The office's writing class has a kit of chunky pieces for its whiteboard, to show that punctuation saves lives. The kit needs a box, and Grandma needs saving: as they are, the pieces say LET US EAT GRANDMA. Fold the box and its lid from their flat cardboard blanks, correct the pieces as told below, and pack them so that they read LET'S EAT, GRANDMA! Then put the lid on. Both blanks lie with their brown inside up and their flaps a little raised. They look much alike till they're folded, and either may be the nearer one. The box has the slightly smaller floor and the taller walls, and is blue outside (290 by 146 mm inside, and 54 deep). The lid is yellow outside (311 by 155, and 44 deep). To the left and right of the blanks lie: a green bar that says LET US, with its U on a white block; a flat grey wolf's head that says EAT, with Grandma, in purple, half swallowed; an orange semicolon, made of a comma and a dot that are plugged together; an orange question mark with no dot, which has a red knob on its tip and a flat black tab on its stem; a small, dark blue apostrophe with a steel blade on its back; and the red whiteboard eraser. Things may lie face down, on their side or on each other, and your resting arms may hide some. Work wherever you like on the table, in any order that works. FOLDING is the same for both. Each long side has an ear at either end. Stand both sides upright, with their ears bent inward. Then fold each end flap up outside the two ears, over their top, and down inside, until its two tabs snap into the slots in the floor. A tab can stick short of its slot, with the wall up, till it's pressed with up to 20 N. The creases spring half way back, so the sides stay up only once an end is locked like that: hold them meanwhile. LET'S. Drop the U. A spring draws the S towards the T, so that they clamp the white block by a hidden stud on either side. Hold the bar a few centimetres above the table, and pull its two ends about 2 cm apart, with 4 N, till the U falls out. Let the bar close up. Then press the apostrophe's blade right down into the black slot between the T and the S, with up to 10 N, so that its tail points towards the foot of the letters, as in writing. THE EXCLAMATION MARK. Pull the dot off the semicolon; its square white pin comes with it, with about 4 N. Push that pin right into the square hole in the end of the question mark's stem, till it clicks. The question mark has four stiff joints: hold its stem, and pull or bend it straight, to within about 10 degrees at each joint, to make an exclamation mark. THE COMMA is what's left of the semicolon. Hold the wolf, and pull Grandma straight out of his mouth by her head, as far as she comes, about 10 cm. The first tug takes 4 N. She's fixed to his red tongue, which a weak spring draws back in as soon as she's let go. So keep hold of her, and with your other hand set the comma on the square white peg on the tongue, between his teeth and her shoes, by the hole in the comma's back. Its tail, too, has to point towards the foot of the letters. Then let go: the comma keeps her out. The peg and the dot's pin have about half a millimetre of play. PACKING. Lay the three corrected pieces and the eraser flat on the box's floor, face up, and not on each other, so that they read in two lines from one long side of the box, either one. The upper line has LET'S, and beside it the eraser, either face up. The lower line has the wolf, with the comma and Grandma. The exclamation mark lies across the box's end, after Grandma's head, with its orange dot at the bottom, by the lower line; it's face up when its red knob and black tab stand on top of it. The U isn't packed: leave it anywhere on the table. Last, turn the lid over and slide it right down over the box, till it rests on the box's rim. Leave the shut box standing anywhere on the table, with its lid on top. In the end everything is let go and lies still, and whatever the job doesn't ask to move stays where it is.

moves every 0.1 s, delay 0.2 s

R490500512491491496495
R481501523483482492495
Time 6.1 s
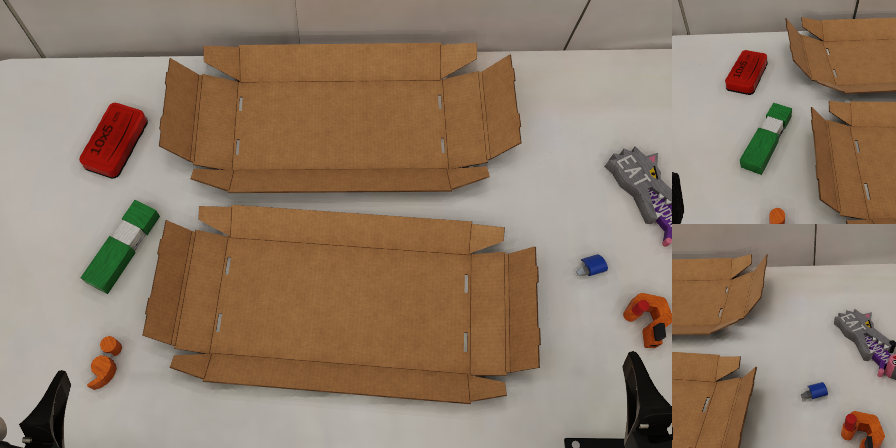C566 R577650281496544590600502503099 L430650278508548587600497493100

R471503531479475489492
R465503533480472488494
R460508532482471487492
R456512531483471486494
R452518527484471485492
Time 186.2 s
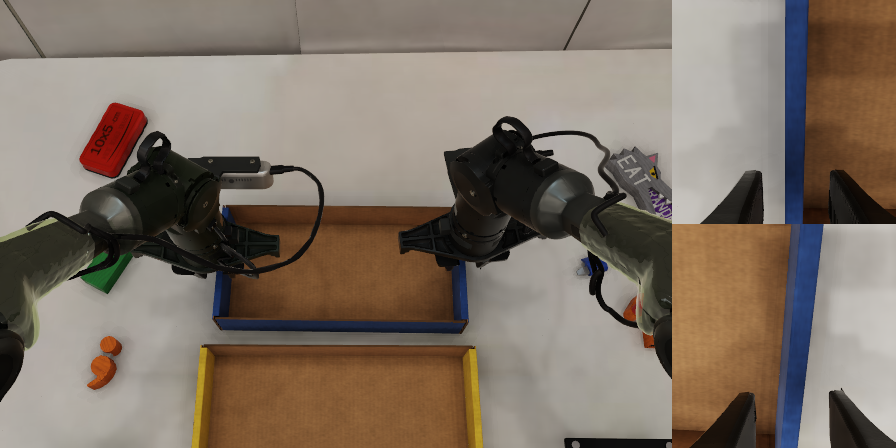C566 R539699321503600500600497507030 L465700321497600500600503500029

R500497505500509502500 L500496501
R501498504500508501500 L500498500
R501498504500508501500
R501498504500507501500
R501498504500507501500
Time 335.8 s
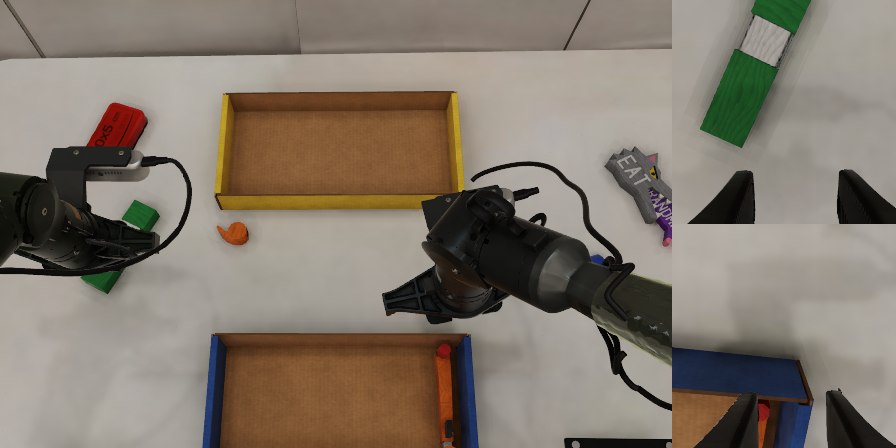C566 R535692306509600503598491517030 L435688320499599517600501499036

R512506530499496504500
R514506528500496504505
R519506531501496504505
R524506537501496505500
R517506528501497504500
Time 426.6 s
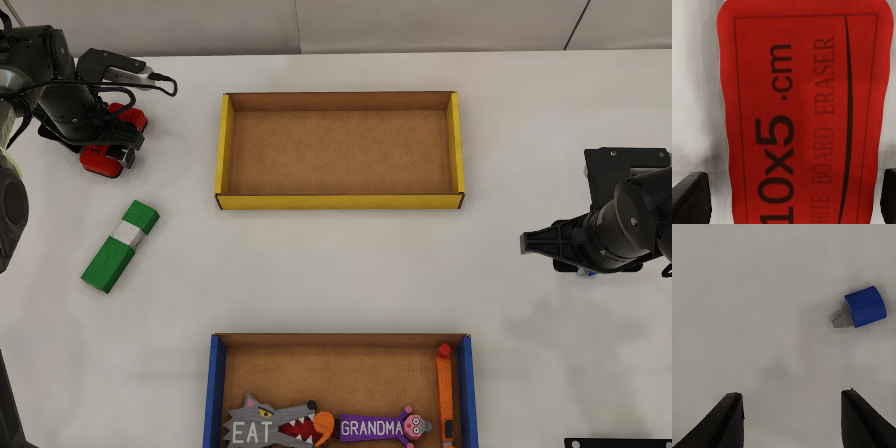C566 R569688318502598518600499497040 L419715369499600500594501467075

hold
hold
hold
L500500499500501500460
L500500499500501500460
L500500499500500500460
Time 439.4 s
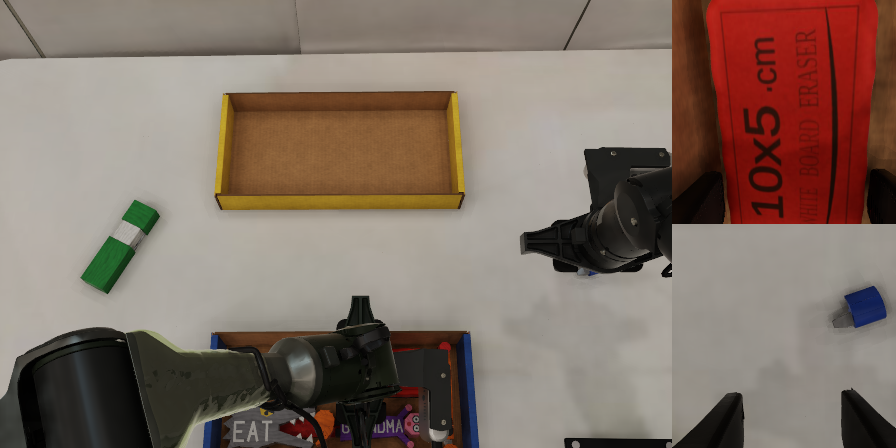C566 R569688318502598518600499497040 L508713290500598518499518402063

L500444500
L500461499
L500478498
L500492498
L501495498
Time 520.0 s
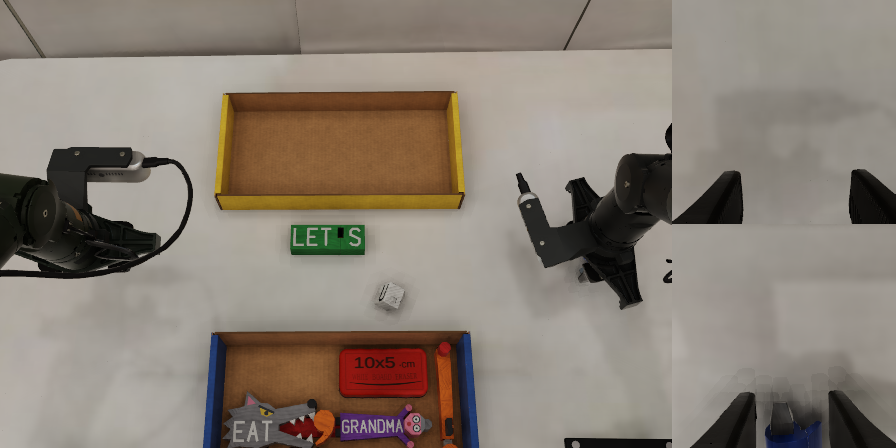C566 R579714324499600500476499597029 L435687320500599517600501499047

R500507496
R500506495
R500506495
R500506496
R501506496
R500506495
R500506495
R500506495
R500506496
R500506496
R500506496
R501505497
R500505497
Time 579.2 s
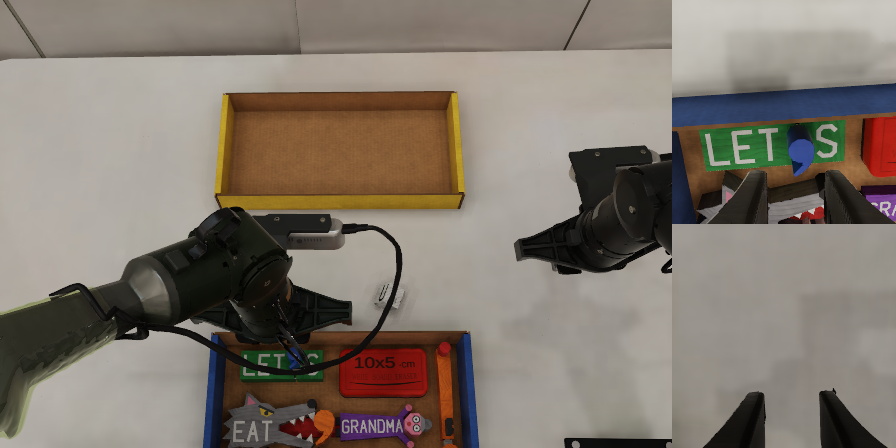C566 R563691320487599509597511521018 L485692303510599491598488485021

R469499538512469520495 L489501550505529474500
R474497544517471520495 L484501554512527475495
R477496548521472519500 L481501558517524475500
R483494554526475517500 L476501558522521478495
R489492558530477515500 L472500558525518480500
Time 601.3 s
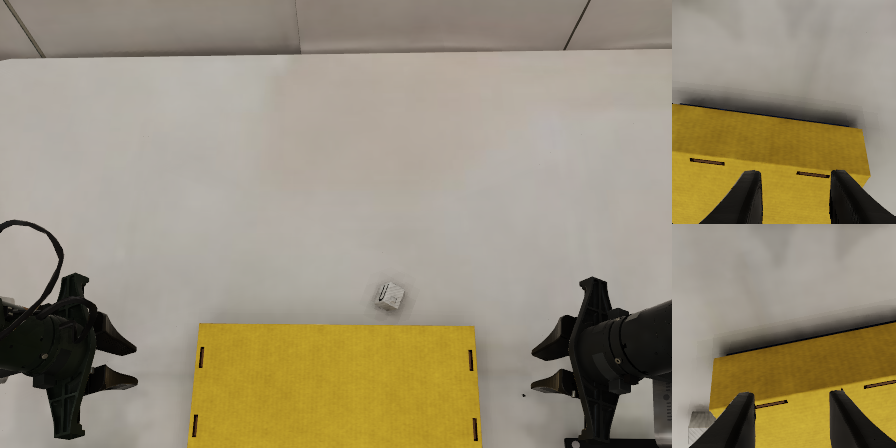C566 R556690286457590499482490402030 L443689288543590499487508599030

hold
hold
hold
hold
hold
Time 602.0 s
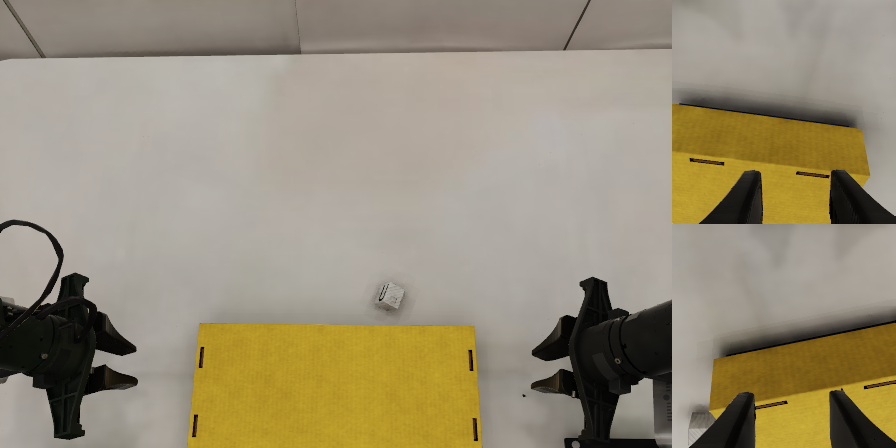C566 R556690286458591499482490402030 L443689288543590499486508599030

done
